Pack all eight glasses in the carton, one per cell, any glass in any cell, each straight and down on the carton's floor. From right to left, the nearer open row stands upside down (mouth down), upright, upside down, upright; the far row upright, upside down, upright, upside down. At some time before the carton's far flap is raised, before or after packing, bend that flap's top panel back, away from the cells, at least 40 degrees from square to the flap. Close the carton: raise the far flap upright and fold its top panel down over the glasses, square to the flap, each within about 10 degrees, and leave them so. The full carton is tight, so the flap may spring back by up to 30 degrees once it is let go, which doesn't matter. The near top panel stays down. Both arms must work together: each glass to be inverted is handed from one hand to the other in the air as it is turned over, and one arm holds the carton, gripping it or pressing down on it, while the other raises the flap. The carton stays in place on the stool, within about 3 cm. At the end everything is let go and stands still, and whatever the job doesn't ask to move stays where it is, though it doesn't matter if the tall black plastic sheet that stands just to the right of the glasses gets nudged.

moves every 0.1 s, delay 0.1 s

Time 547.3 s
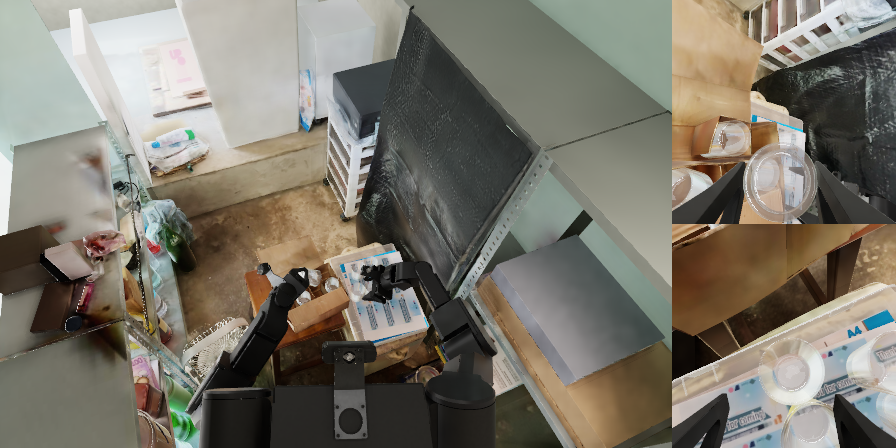C557 R531819398437577507512501599067e601764335 L481779392533550580560423524044e421780303

R492497503
R497499501
hold
hold
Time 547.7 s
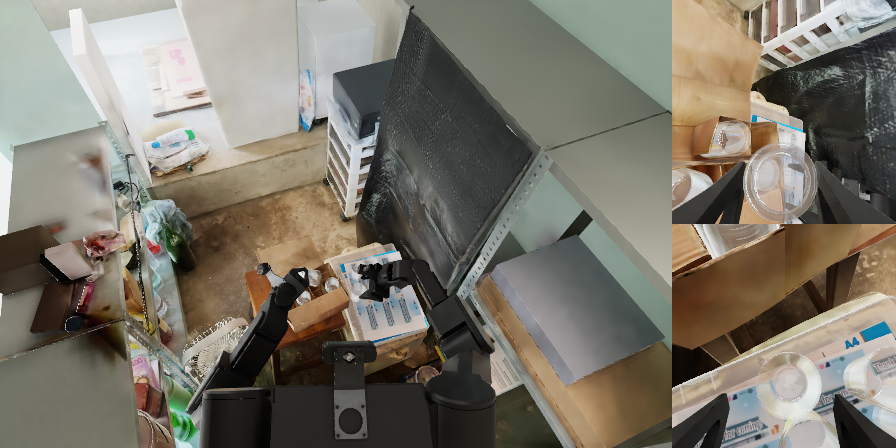C557 R528818398436577507511500599067e599764336 L481779392533550580560423524044e421780303

hold
L500500501e500500500
L499499502501500502490e502501500
L497498503502500503490e505503499
L497498505502501503490e508505498
L496500505501501504490e512507496
L496503505500500504490e516509495
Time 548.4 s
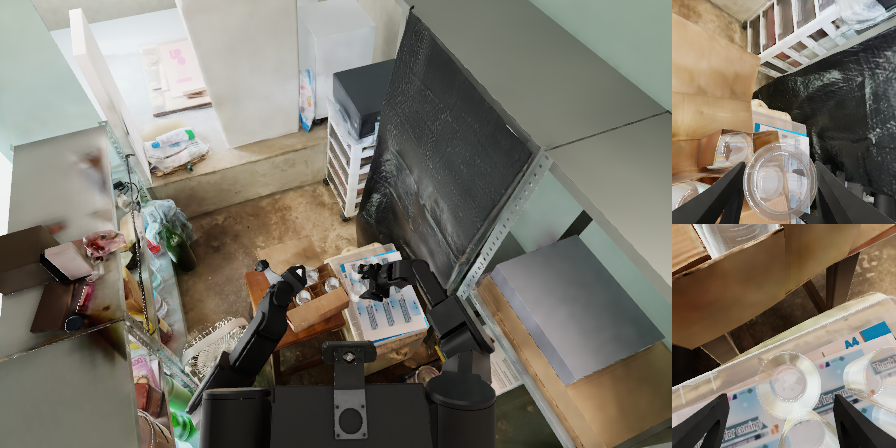C557 R528818399436577507511500599067e599764337 L478776394531549582566427519044e422780303

L499507503499500505490e519510494
L496509502498499507490e520510493
L494511501497499508490e520510493
L493513499495499508490e521510492
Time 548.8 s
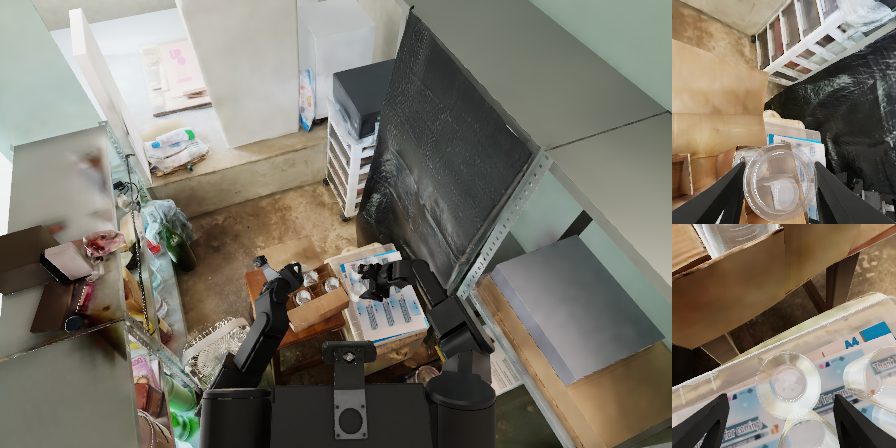C557 R528818399436577507511500599067e599764337 L475775396525551582574435518044e427783302

L492516497494499509490e521510492
L492516496493498509490e521509492
L492518493491497509490e521509492
L492518493491497508490e520508492
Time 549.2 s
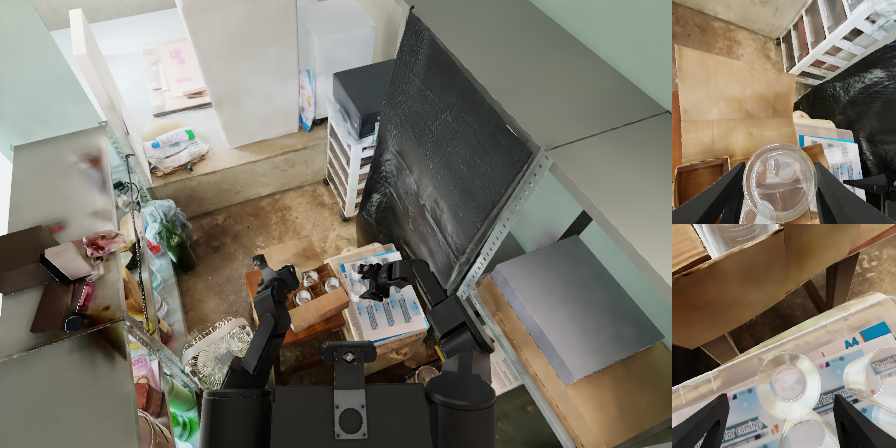C557 R528818399436577507511500599067e599764337 L469778395514560579584450523044e433786300

L493518492491497507490e519507492
L493518491491497506490e517506493
L496516491492497504490e515505494
L498513493493497503490e513504495
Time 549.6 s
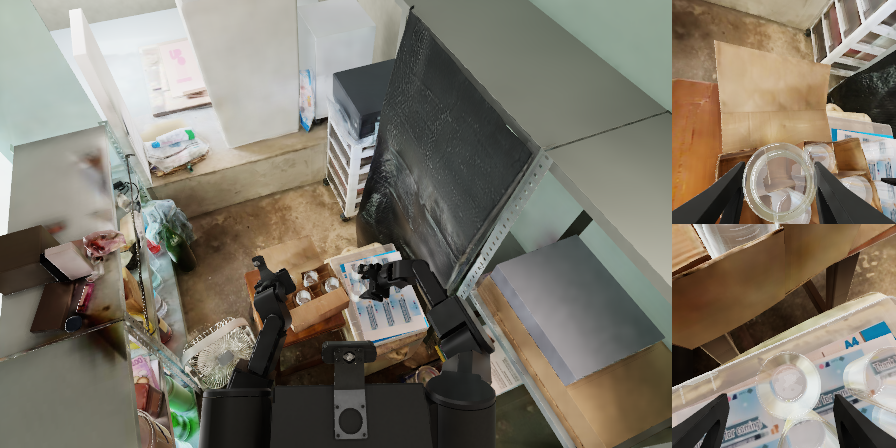C557 R528818399436577507511500599067e599764337 L465782392504568573588463530044e438788298

L501511495495498501490e510503496
L503508498e508502497
L504507498
L504507498
